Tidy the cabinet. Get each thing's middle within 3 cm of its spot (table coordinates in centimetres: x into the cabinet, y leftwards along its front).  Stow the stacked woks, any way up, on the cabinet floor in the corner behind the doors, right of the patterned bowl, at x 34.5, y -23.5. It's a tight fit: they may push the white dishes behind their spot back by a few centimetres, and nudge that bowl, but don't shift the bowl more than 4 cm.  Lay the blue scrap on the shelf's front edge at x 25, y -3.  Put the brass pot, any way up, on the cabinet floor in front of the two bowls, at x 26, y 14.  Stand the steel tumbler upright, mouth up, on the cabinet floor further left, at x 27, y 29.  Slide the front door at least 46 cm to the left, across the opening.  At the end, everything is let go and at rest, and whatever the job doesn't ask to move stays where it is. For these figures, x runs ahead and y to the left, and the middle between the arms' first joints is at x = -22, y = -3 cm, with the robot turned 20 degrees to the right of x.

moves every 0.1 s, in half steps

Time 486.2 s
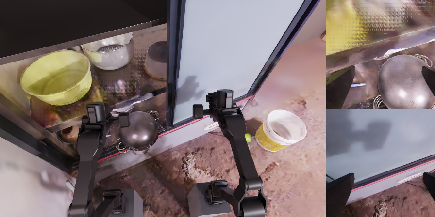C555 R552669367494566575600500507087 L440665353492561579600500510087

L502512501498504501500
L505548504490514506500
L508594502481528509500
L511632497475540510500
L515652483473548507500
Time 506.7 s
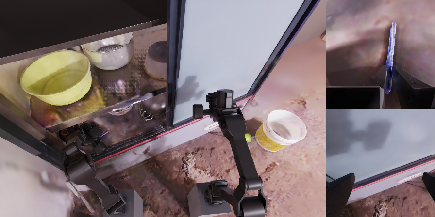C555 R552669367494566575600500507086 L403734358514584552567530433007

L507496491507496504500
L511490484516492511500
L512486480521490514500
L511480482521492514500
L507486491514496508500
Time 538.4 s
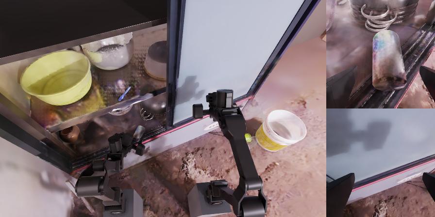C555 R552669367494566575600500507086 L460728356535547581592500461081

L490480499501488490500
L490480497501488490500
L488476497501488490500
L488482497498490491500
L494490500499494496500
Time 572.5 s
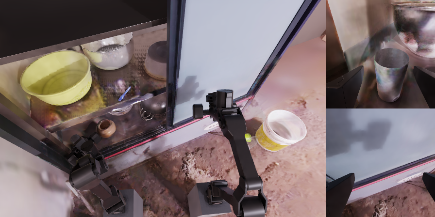C555 R552669367494566575600500507086 L381716343421523557559501581065

hold
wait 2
L502500501
L513494504499504498500
L529484508499508498500
L544478512497514497500
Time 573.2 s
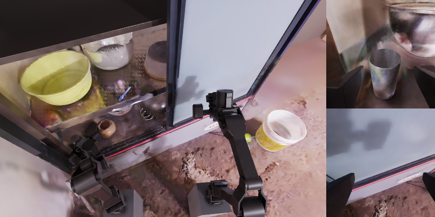C555 R552669367494566575600500507086 L385714344423524560562501579065

L557474512497516497500
L568474508497518495500
L574476502497520495500
L578476496495522495500
L578478488495522495500
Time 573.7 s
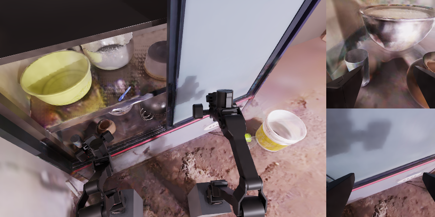C555 R552669367494566575600500507086 L401708345434528570573501568065

L575484483495522495500
L570490478495520496500
L563494476495520496500
L554498477497518497500
L541500478497514497500
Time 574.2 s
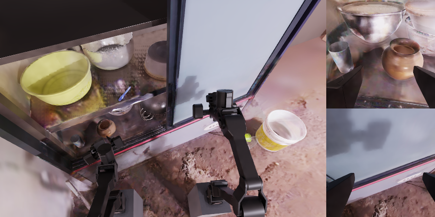C555 R552669367494566575600500507086 L419705340450533580585500553065

L531502484496510499500
L518502488498506499500
L507500496
hold
hold
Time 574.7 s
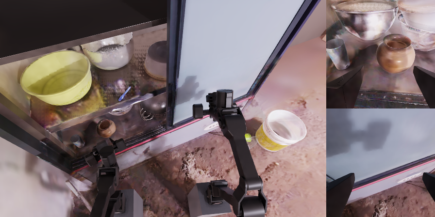C555 R552669367494566575600500507086 L422705338453534581586500550065

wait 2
L509498507500504500500
L530488525496512499500
L560476552495524496500
L594468574491534495500
L626468584488542497500
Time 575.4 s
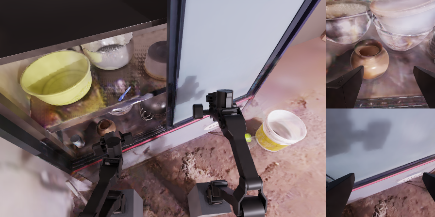C555 R552669367494566575600500507086 L437701349469539587594500533065

L659472587487548496500
L685482582484552498500
L703492568484552498500
L709504547484550500500
L701512524485544500500
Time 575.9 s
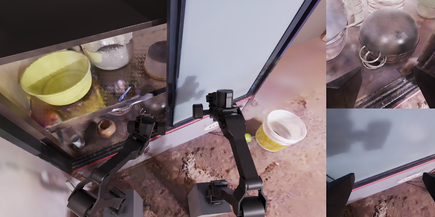C555 R552669367494566575600500507086 L485699366508552585599500490065

L677520505489538501500
L636520494491528502500
L583516494493518502500
L532506496498506501500
L506500500
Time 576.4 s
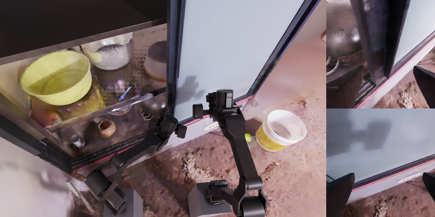C555 R552669367494566575600500507086 L509702365522557579596500473065

hold
hold
hold
L499500512
L497500524502500499500
L493498531505498497500
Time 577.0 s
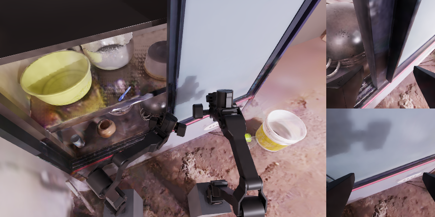C555 R552669367494566575600500507086 L509703368522556580596500473065

L496500530506498500500
L496500530506498500500
L498498531
L496498524502498499500
L492498508
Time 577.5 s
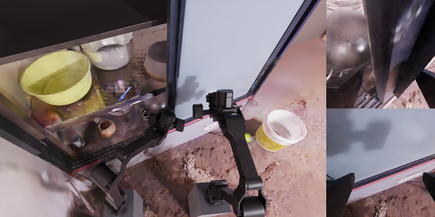C555 R552669367494566575600500507086 L507703375521553582597500475065

L489500495502498501500
L486502492500496500500
L484500491
L480498488500496500500
L472500488500494500500
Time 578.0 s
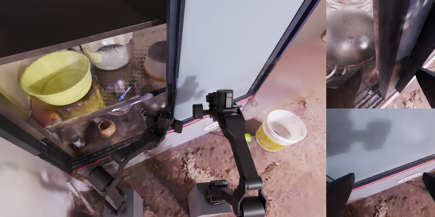C555 R552669367494566575600500507086 L505703372521552583597500476067

L468502487500492500500
L468500487501492502500
L468500487501492502500
L466500487499492502500
L466502487500492500500
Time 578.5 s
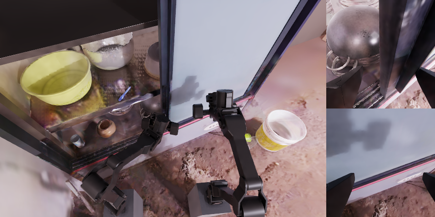C555 R552669367494566575600500507086 L498702369516552584598500481067

L466500487500492500500
L477500492
L477500492
L474500491500494500500
L468500487499492502500
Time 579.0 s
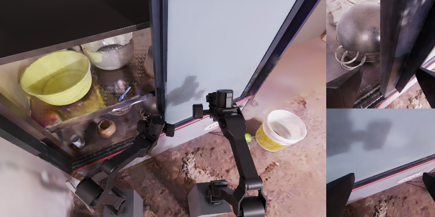C555 R552669367494566575600500507086 L493702366513552584599500485067

L468498487501492502500
L466500487502492501500
L466502487500492500500
L468500487500492500500
L468500487499492502500
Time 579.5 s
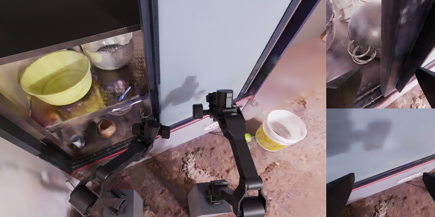C555 R552669367494566575600500507086 L486702363509552585599500490067

L477500492
L475500491
L472500488500494500500
L467502485500492500500
L468500487500492500500
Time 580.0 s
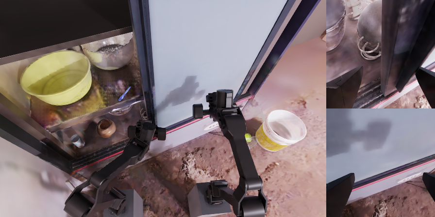C555 R552669367494566575600500507086 L481702360506552585600500493067

L468500487500494500500
L468502487499494502500
L467500485501492502500
L467500485502492501500
L477500492
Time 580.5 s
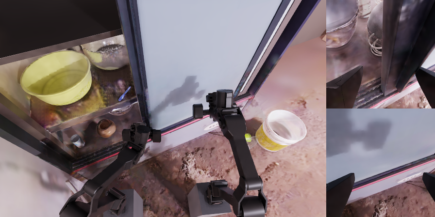C555 R552669367494566575600500507086 L474702356502552585600500498067

L479500492500494500500
L474500489499494502500
L469500485499492502500
L467500485499492502500
L469500485500492500500
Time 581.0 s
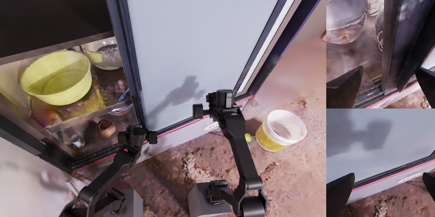C555 R552669367494566575600500507086 L468702353498552585600500502067

L469502485500492500500
L469500485500492500500
L469500485499492502500
L478500490499494502500
L478500490500494500500
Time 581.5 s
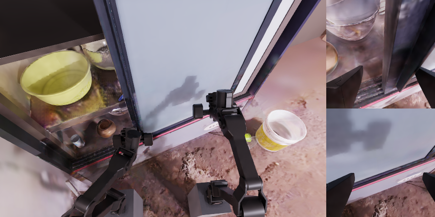C555 R552669367494566575600500507086 L462702350494553585600500507067

L472502488500492500500
L469500485502492501500
L469500485499492502500
L469500485499490502500
L471500486500490500500
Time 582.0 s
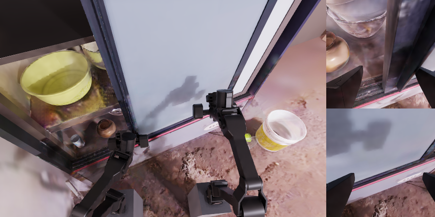C555 R552669367494566575600500507086 L456702347490553584599500512067

L469500485502490501500
L467500483499490502500
L478500490499494502500
L478500490500494500500
L475500487500492500500
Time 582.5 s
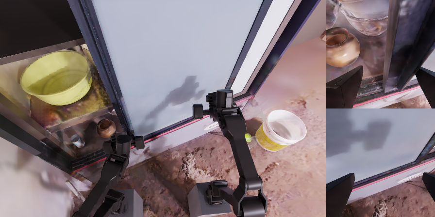C555 R552669367494566575600500507086 L451702344486552584598499517067

L469500483499490502500
L469500485501490502500
L471500486500490500500
L471500484500490500500
L469500483499490502500
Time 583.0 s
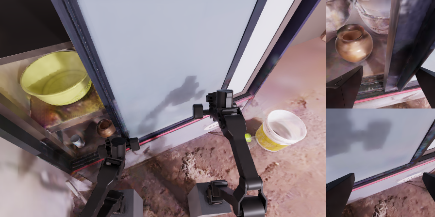C555 R552669367494566575600500507086 L443702340479552582597499525067

L469500483499490502500
L478500490499494502500
L478498490502494501500
L475500487502492501500
L469500483500490500500
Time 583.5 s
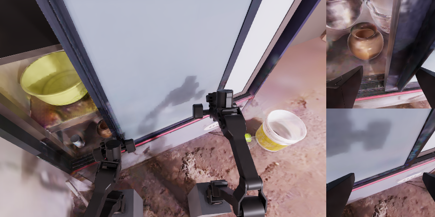C555 R552669367494566575600500507086 L438702337474552581595499531067

L469500485499490502500
L471500484499492502500
L471500484500492500500
L469500483500490500500
L469500483499490502500
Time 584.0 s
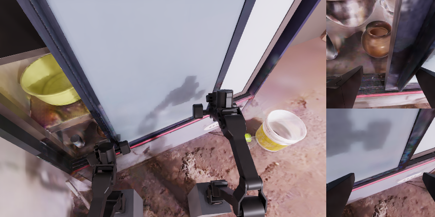C555 R552669367494566575600500507086 L431702333469552579593499537067

L480498490499494502500
L480500488499494502500
L475500487500492500500
L469500483500490500500
L469498483499492502500
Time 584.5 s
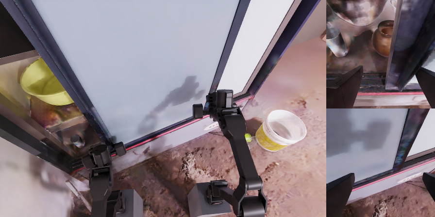C555 R552669367494566575600500507086 L425702330465553577591499542067

L471500484499492502500
L471500484500492500500
L469500483500492500500
L469500483501492502500
L480500488499494502500
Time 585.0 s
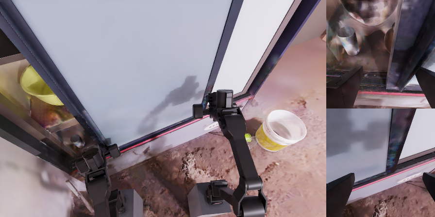C555 R552669367494566575600500507086 L419702327460552576589500547067

L480500488500494500500
L475500487500492500500
L471500484499492502500
L471500484499492502500
L469500483500492500500
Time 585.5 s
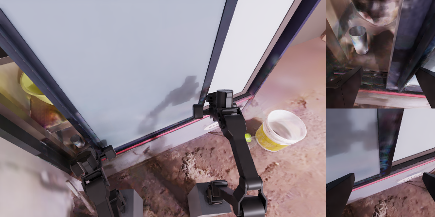C555 R552669367494566575600500507086 L413702324457552574586499551067

L469500483500492500500
L471500484499492502500
L472500482499490502500
L480500488499494502500
L480500488500494500500
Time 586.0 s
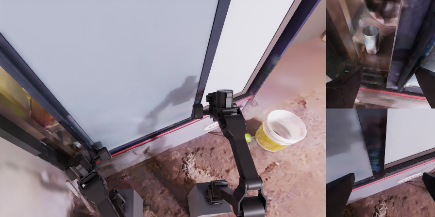C555 R552669367494566575600500507086 L407702320453552571583499555067

L475500485500492500500
L469500483500492500500
L469500483498492501500
L471500484498492501500
L471500484499492502500
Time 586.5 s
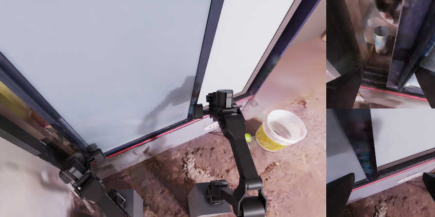C555 R552669367494566575600500507086 L401702317449552569580499560067

L471498484499492502500
L475498485499492502500
L478500488500492500500
L488502492
L495500496
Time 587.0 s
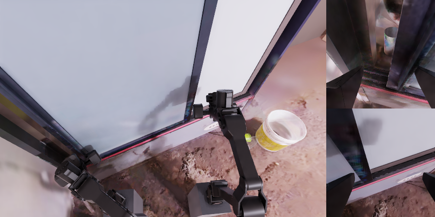C555 R552669367494566575600500507086 L397702314446552566577499563067

L504500493496500499500
L509498488495500496500
L510498486495498496500
L511500491495500496500
L508498494
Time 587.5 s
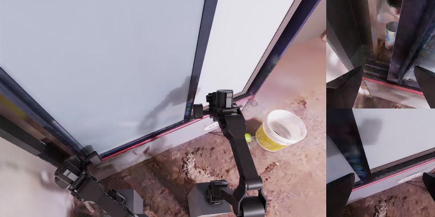C555 R552669367494566575600500507086 L399702312447556564577500564066

L506498493496500499500
L507496491496500499500
L507498491
L506498493497500497500
L506498493
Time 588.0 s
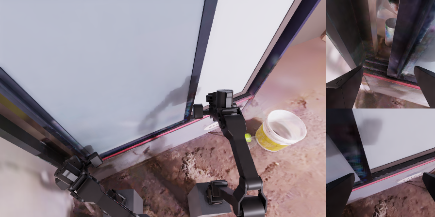C555 R552669367494566575600500507086 L400702310448559562577500564066

L506496493497500497500
L506498493
L506496493498500499500
L506500493496500499500
L506498493
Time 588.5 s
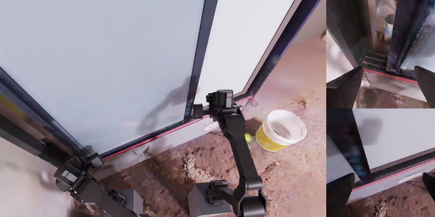C555 R552669367494566575600500507086 L402702308449561560577500564066

L506498493497500497500
L506496493
L505496495496500499500
L503500497
hold
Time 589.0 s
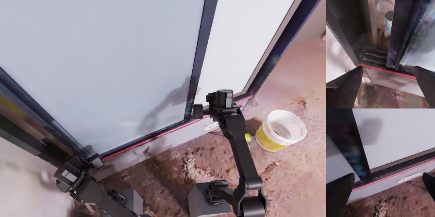C555 R552669367494566575600500507086 L403702307450564559577501564066

hold
hold
hold
hold
hold
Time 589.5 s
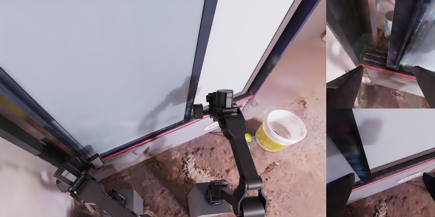C555 R552669367494566575600500507086 L403702307450564559577501564066

hold
hold
hold
hold
hold
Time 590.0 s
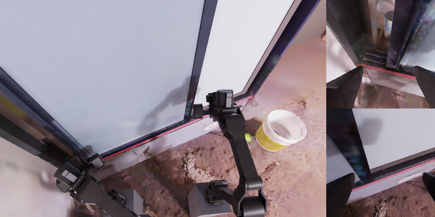C555 R552669367494566575600500507086 L403702307450564559577501564066

hold
hold
hold
hold
hold
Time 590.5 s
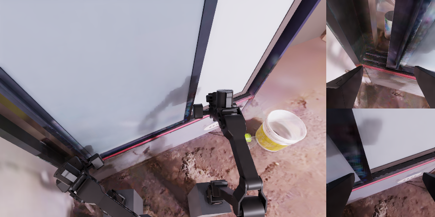C555 R552669367494566575600500507086 L403702307450564559577501564066

done
